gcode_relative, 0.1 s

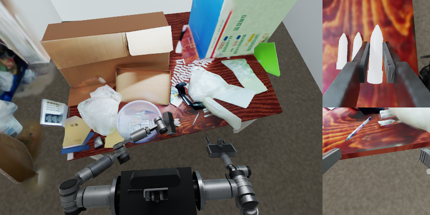R 316 -403 142, 78 0 -62, -1 -100 -1, 92. L 451 -160 64, 17 -48 -86, -98 -14 -12, 15. Camera 21 -17 1291, 43 -2 -90, -5 -100 0

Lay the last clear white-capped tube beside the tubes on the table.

T2 G91 G1 X3.7 Y0.7 Z-13.4 A0.3 B-0.4 C0.6 S0.0
